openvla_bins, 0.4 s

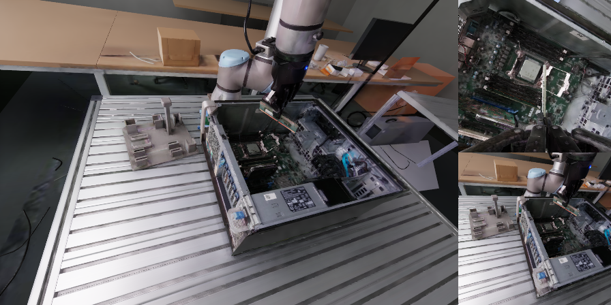R 134 -107 493, 3 58 81, 76 -54 37, 2. Camera 496, 18 -66 -73

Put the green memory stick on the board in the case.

183 163 167 128 176 174 1
